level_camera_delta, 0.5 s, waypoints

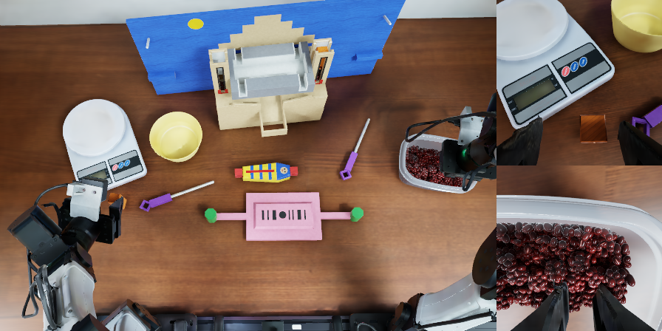R 419 831 299, 3 99 15, 99 0 -17, 16. L -306 821 229, 11 63 77, 99 4 -16, 62. Camera 895, -1 94 35, 100 1 0

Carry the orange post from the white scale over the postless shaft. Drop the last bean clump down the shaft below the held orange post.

R499508506502492499499 L509524509495498496501
